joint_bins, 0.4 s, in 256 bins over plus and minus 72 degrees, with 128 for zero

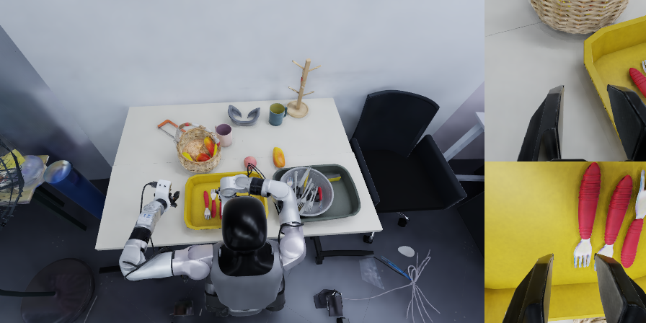R joints -103 -18 84 20 -7 -17 71, 277 66 82, 13 9 -99, -1 100 9, 29. L joints 24 92 23 -12 -85 21 -10, 306 276 122, 79 -23 -57, -28 -96 1, 32. Camera -191 19 1071, 55 -2 -83, -4 -100 0

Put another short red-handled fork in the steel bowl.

130 140 132 143 123 123 122 87 128 128 128 128 128 128 128 103
